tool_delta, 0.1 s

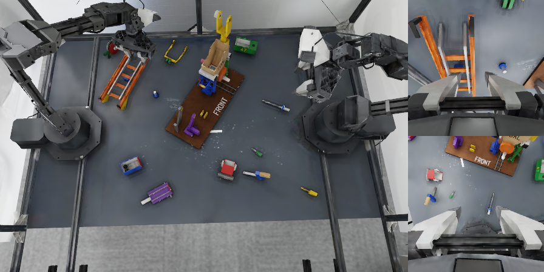R 247 670 365, -49 87 9, 18 0 98, 62. L -256 864 560, -8 98 -19, 91 -1 -42, 43. Camera 968, -1 95 30, 100 1 0

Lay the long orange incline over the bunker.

R500500500500500500501 L495497513501498500501
